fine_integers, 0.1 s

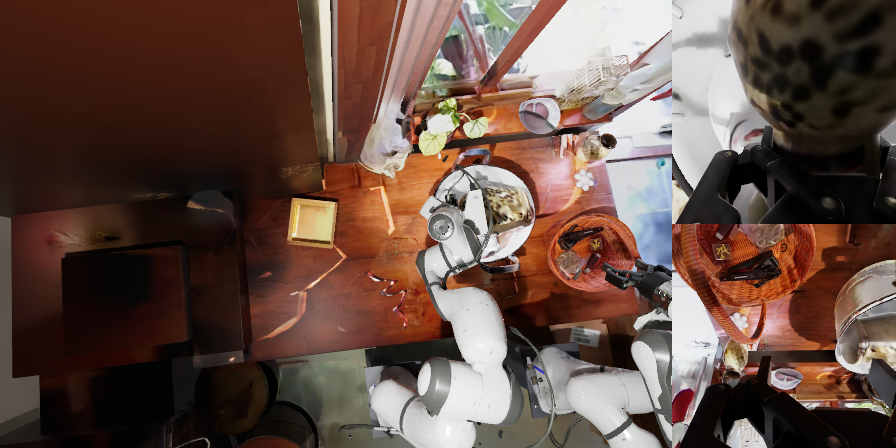R 346 -333 225, 47 3 -88, 1 100 4, 89. L 563 19 -10, 19 -40 -90, -98 -6 -18, 81. Camera 398 443 1401, 13 -2 -99, -12 -99 0
34600,-33252,22538,199,26493,475,8880,56330,1909,-964,20869,-20355,6437,8091

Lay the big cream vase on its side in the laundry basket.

34600,-33253,22541,198,26493,474,8880,55820,2223,-2626,20838,-20375,5796,4185
